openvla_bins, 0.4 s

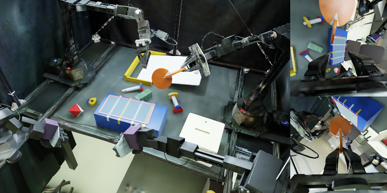R 165 -120 939, -85 43 -31, 42 90 10, 8. L -3 -134 957, 14 98 11, -13 13 -98, 62. Camera 800, 0 -73 -68

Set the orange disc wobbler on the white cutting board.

160 92 151 178 197 72 0 63 161 135 167 86 125 254
